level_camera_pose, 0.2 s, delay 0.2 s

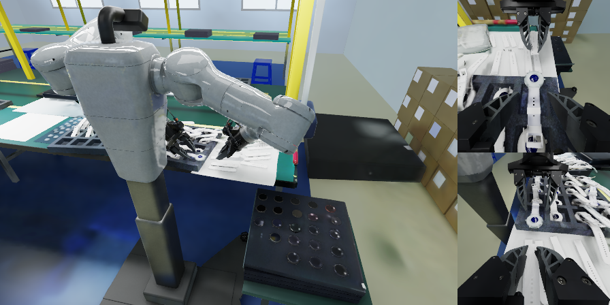R -37 562 803, -68 71 15, 23 1 97, 19. L -166 571 840, 67 72 -18, -26 0 -97, 53. Camera 612, 0 56 83, 100 0 0
R491640451432571515523501597019 L459643460567572482474500403053

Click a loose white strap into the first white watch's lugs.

R487640452432572516524501597000 L462643459570568481474500403053
